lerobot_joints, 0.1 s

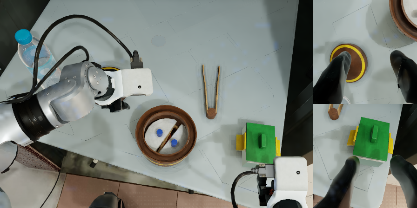R joints 29 -64 -33 -46 81 55 -25, 237 -250 115, 79 -3 -62, 7 -99 14, 34. L joints -79 45 -62 2 -27 61 -47, 366 68 142, 36 -25 -90, -93 -21 -31, 47. Camera 88 -32 681, 43 5 -90, 11 -99 0
{"right_j1.pos": 29.1, "right_j2.pos": -64.1, "right_j3.pos": -32.5, "right_j4.pos": -46.4, "right_j5.pos": 81.4, "right_j6.pos": 54.6, "right_j7.pos": -25.4, "right_grip.pos": 48, "left_j1.pos": -78.9, "left_j2.pos": 44.6, "left_j3.pos": -62.3, "left_j4.pos": 2.5, "left_j5.pos": -27.0, "left_j6.pos": 60.7, "left_j7.pos": -47.2, "left_grip.pos": 67}

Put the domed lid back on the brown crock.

{"right_j1.pos": 29.1, "right_j2.pos": -64.1, "right_j3.pos": -32.5, "right_j4.pos": -46.4, "right_j5.pos": 81.4, "right_j6.pos": 54.6, "right_j7.pos": -25.4, "right_grip.pos": 49, "left_j1.pos": -73.0, "left_j2.pos": 45.7, "left_j3.pos": -52.9, "left_j4.pos": 1.5, "left_j5.pos": -31.3, "left_j6.pos": 66.6, "left_j7.pos": -38.6, "left_grip.pos": 67}
